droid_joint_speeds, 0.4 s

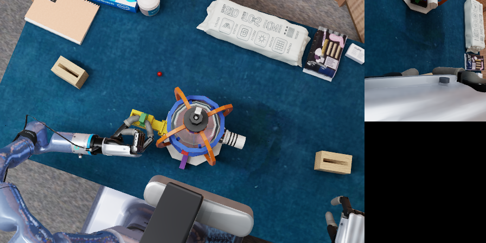R joints 19 -46 -22 -115 -85 105 6, 307 -385 284, 39 52 -76, 88 2 47, 21, tips -23 85 132, -28 124 132, -29 84 76, -47 87 73, -63 88 64. L joints -24 -94 -20 -53 155 88 71, 364 150 194, 95 -18 -25, -16 -98 7, 13, tips 32 89 131, 37 123 129, 36 85 76, 53 87 71, 71 91 66. Camera 214 -22 1363, 16 6 -99, 35 -94 0

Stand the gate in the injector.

[0.00, 0.00, 0.00, 0.00, 0.00, 0.00, 0.00, 0.74, 0.000, 0.000, 0.000, 0.000, 0.000, 0.000, 0.000, 0.000, 0.000, 0.000, 0.000, 0.000, 0.000, 0.000, 0.000, 0.00, -0.01, 0.00, 0.01, 0.00, 0.00, 0.00, 0.69, 0.001, -0.007, 0.003, 0.001, 0.012, 0.005, 0.000, 0.000, 0.000, 0.000, 0.000, 0.000, 0.000, 0.000, 0.000]
